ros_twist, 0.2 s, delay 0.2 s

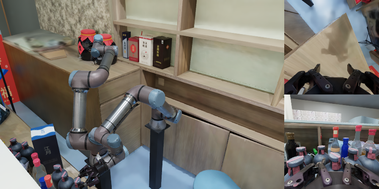R -196 569 147, 12 97 -21, 99 -12 0, 56. L 640 -179 453, 43 -24 -87, 53 85 2, 88. Camera -1034 904 1119, 63 -62 -46, -70 -71 0

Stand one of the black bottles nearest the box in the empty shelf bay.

right_twist: {linear: {x: 0.000, y: 0.000, z: 0.000}, angular: {x: 0.00, y: 0.00, z: 0.00}}
right_gripper: {position: 0.000}
left_twist: {linear: {x: 0.000, y: 0.000, z: 0.000}, angular: {x: 0.00, y: 0.00, z: 0.00}}
left_gripper: {position: 0.088}
